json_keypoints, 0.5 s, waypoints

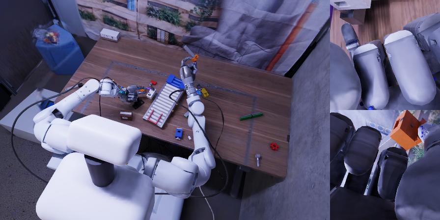R 729 -85 274, 95 -25 19, -7 -76 -65, 21, tips -48 -149 238, -46 -179 238, -19 -135 144, 4 -133 146, 21 -137 140. L 554 155 96, 36 -93 -12, -5 11 -99, 23, tips -79 149 215, -79 181 216, -35 142 114, -14 142 110, 7 145 107. Camera -170 -242 1221, 48 18 -86, 34 -94 0
{"right": {"points": [615.0, -54.3, 251.7, 730.3, -69.0, 287.7, 727.4, -100.0, 261.0], "thumb": [-47.7, -148.9, 237.6], "index": [-45.6, -179.3, 238.5], "middle": [-18.9, -135.5, 143.6], "ring": [4.3, -132.6, 146.3], "little": [21.1, -136.9, 139.7]}, "left": {"points": [510.8, 266.1, 110.3, 552.5, 157.2, 74.8, 554.7, 152.6, 117.7], "thumb": [-79.5, 149.4, 215.2], "index": [-78.7, 181.2, 215.8], "middle": [-35.1, 141.8, 113.5], "ring": [-13.9, 141.7, 109.6], "little": [7.1, 145.0, 107.1]}}

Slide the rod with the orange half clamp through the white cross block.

{"right": {"points": [586.0, -23.7, 248.0, 704.4, -18.6, 269.7, 704.9, -37.0, 261.7], "index": [-45.6, -179.2, 238.5], "middle": [-18.9, -135.4, 143.7]}, "left": {"points": [510.7, 266.1, 110.3, 552.4, 157.3, 73.5, 554.7, 152.5, 118.8], "thumb": [-79.2, 150.0, 215.0], "index": [-78.4, 180.5, 215.6], "middle": [-35.1, 141.7, 113.6]}}
